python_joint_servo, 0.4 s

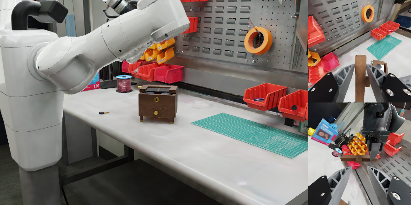R joints 45 -42 -40 -132 72 8 -35, 491 46 324, 78 63 -6, 47 -51 72, 40. L joints 115 57 -129 -86 -122 43 -15, 573 85 358, 60 -41 -69, -64 -76 -11, 27. Camera -434 -978 471, 67 69 -28, 72 -70 0
right.servo_j([0.788, -0.739, -0.692, -2.312, 1.256, 0.148, -0.611])
right.gripper.move(0.040)
left.servo_j([2.001, 0.996, -2.260, -1.506, -2.131, 0.750, -0.257])
left.gripper.move(0.027)

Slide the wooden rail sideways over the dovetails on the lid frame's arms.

right.servo_j([0.788, -0.739, -0.692, -2.312, 1.255, 0.148, -0.610])
left.servo_j([1.972, 1.023, -2.224, -1.507, -2.170, 0.732, -0.261])
left.gripper.move(0.000)
